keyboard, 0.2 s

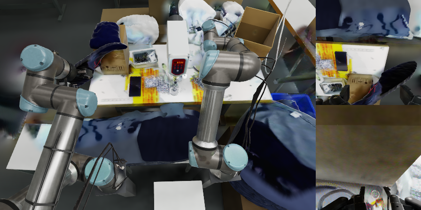R 425 1027 938, 47 88 -5, -31 11 -94, 35. L -364 673 517, -4 89 45, -100 0 -8, 88. Camera 1096, -2 87 49, 100 2 0

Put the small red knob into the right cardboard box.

R> r1
